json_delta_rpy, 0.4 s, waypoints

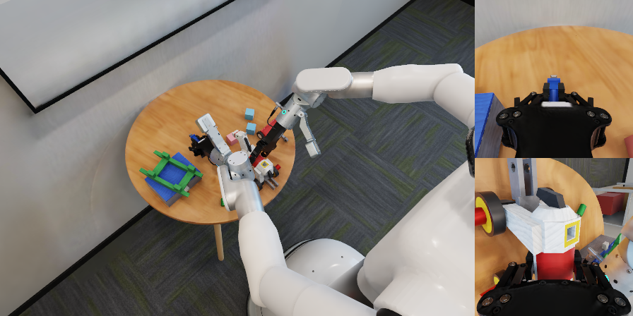R 472 -9 80, 0 71 -70, -1 70 71, 40. L 670 85 45, 90 1 -44, 1 -100 0, 11. Camera 134 358 932, 38 -33 -86, -64 -77 0

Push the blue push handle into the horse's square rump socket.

{"right": {"position": {"x": -0.7, "y": 0.4, "z": 6.3}, "rotation": {"roll": -0.6, "pitch": 0.0, "yaw": 0.0}, "grip": 0.00}, "left": {"position": {"x": -63.4, "y": 6.4, "z": 81.9}, "rotation": {"roll": -5.1, "pitch": 8.1, "yaw": -11.0}, "grip": 0.00}}
